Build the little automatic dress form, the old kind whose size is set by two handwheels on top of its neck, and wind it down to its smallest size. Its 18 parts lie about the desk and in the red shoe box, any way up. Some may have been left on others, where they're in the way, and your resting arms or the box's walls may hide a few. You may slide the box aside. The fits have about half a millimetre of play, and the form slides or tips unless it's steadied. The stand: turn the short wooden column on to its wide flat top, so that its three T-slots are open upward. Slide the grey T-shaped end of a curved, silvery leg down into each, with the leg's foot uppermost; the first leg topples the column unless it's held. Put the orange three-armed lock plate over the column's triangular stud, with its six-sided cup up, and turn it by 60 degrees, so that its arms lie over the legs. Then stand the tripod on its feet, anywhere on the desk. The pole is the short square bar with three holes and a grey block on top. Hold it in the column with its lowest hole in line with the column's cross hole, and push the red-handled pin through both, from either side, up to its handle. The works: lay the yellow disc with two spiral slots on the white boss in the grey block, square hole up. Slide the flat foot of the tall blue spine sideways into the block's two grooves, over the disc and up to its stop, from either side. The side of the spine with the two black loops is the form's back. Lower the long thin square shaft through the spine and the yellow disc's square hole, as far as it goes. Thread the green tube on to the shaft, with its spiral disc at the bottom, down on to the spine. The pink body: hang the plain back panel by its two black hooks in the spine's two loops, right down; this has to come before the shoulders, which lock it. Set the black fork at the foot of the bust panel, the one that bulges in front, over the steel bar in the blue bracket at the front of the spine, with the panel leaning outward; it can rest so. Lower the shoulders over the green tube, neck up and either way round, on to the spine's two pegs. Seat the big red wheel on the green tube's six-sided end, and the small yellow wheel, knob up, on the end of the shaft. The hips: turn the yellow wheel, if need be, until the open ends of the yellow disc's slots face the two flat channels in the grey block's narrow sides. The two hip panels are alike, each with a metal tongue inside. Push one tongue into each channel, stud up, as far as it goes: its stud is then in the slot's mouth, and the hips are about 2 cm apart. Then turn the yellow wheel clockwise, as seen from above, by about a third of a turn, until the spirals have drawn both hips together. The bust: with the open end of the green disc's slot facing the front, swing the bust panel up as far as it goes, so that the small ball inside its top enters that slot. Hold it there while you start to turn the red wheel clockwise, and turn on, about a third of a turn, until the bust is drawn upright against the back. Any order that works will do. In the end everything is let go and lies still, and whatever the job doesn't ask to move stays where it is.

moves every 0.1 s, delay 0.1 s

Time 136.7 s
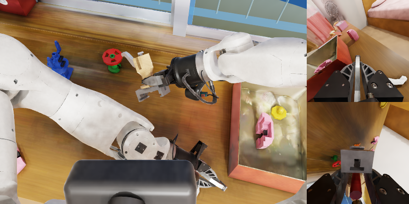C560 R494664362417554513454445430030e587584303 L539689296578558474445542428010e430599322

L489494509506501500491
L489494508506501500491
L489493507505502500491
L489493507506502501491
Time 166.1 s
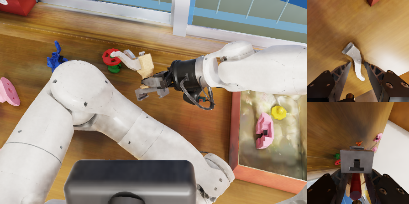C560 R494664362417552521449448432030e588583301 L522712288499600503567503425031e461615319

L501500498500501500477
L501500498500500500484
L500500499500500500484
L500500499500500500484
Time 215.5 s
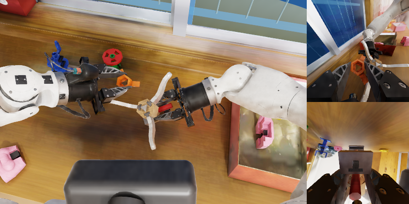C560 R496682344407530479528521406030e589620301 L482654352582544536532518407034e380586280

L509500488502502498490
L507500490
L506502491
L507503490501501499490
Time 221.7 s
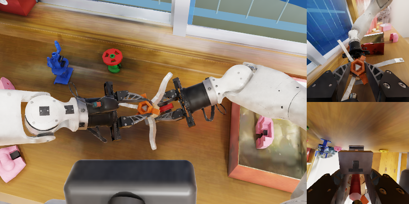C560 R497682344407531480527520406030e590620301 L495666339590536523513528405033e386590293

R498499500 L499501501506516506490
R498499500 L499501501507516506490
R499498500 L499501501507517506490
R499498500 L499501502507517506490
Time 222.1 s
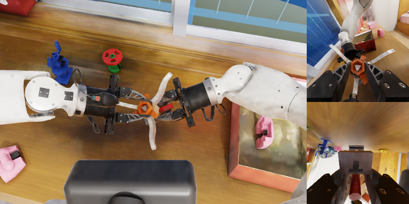C560 R497682344407531479527520406030e589620301 L495666339590543504487537408033e391586297

R499499500 L499501502507516506490
R498499500 L499501502506516506490
R498498500 L499501502506517506490
R498498500 L499501502507517506490
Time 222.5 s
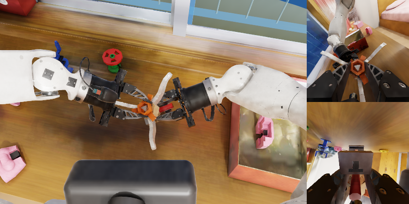C560 R497682344407531480527520406030e589620301 L495666338585550486461543418033e397583302

R499499500 L499501503507516506490
R499498500 L499500503507516506490
R498498500 L499500503507516505490
R498499500 L500500502504509503490
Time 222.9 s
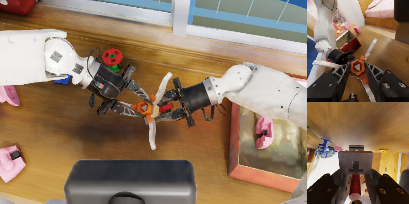C560 R497682344407531480527520406030e589620301 L494666338575559471439546435033e404581307

R499499499 L500501502e500504501
R498499499 Le497505500
R498499499
R498499499
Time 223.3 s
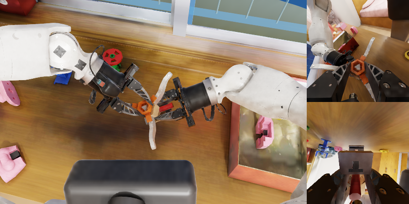C560 R497682344407531480527520406030e589620301 L494666338573561468435546440033e405582308

R498499499
R498499499
R498499499
R499499499 L499500500
R499499499 L498499499
R499499499
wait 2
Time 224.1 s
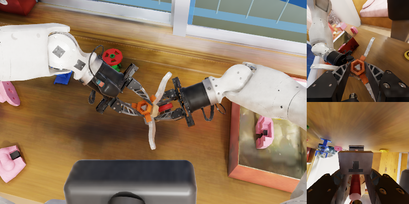C560 R497682344407530480527521406030e589620301 L494666338573561469435546439033e405581308

hold
L499501500500500500518
L499501500500500500518
L500500500500500500515
L500500500
hold
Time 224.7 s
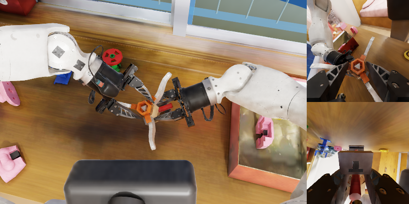C560 R497682344407530479528521406030e589620301 L494666338573561469435546440050e404581307

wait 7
R499498500497501499490 L496496502
R498497501494503499490 L491493504
R499497500495502499490 L491492505
R500498500495502499490 L491493505500499500510
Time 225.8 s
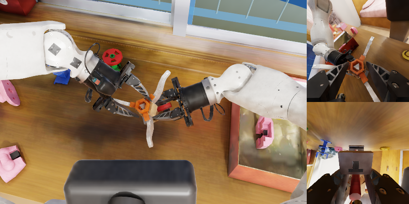C560 R496681344407530480525515404030e589620301 L492664339573561469435546439050e403581306

R499498500494502499490 L490493505499498501510e489505494
R499498500494502499490 L488493506498498501506e488506493
R499499500495502499490 L490491506499498500500
R499498500495502499490 L489492506499498501500
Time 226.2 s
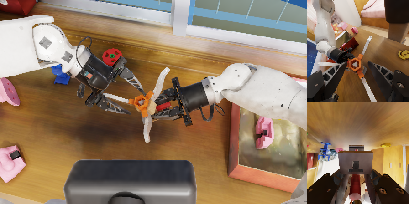C560 R495680345406529481522507403030e590620301 L487662341573561469436544437060e400582304

R499499500494502499490 L489492505499497501500
R499498500494502499490 L489495506498496502500
R499499499494502499490 L488496506496495502500
R499498499493502499490 L488496507496494503500e492504494
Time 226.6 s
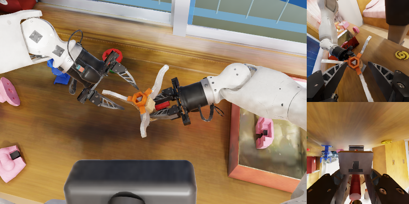C560 R494680345406528482518498402030e590620301 L483659343573561471439541433060e398581302

R500498500493502498490 L487497508496494503500e491505494
R499498500494502499490 L489496507496494502500
R499498499496501499490 L492498505498496501500
R500499499495502499490 L492498505498496501500
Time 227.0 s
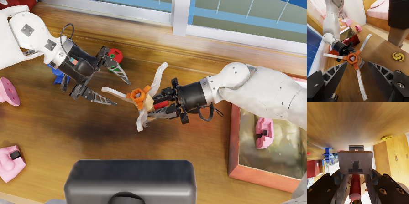C560 R493679346405528483514489402030e590620301 L478658346573563473443535425060e395582300

R499498500494503499490 L489499505497495502500
R499498501494503499490 L487499507496494503500
R499498500493502499490 L487500507496494503500
R499498500493502499490 L487500508496494503500
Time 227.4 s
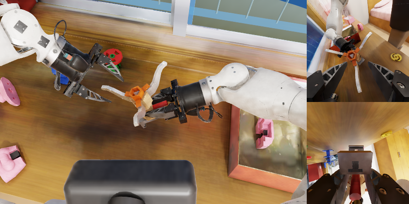C560 R493679346405528485510480403030e590620301 L473658348573563476448529420060e394582299

R499498500494502499490 L487501507496494503500
R498498500493502499490 L487501507496494503500
R499498500493502499490 L487502507496494502500
R499498500494502500490 L487503507497494502500
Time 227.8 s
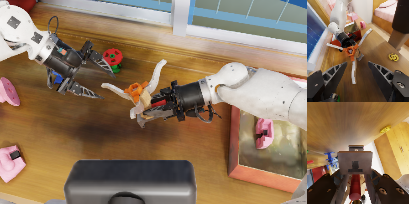C560 R492678347405527486505469405030e590619301 L468658351573565478455522414060e394582298

R498498499494502500490 L487503507496494503500
R499499499496501499490e500495502 L492501504497496502500
R499499499495501499490e500495502 L493502505498496502500
R499498500494502499490 L491505505497495502500
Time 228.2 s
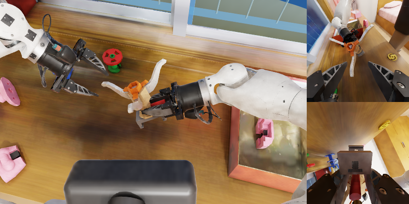C560 R491678347404526487502462408030e590619301 L464660354572566481461517410060e393582298

R498498499494502500490 L488506506496495502500
R498498499494502500490 L487506506496495502500
R499499500494502499490 L488506507496494503500
R499499499495501500490 L491504505497496502500
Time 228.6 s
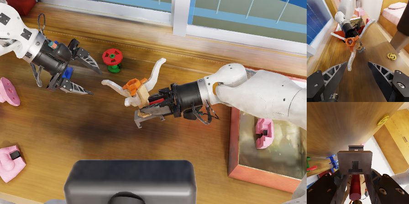C560 R490677347404526488498454411030e590618301 L459662356572568483467511406060e393583298

R499498499495501500490 L492505504497496502500
R499498499494502500490 L491507504497495502500
R498498499495502500490 L490508505497495502500
R499498499495502500490 L490508506496495502500
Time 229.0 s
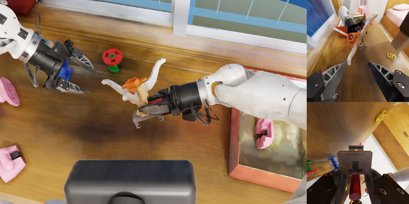C560 R489677348404525489495447416030e590619301 L455664358571569485474506404060e393583298

R499498499494501500490 L489508506496495502500
R499498499494501500490 L490508505497495503500
R497497500489504500490 L494505503498498502500
R494496501484506499490 L499501501
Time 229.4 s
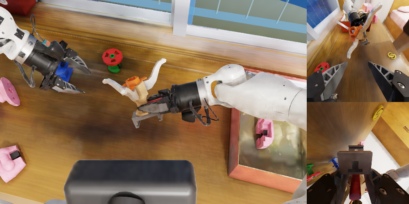C560 R489676348404525491492438422030e590619301 L451667360570570487481500402060e393585299

R495497500483505500490
R495496500483505500490
R494497501482506500490e499496502
R493496500482506501490e499496502
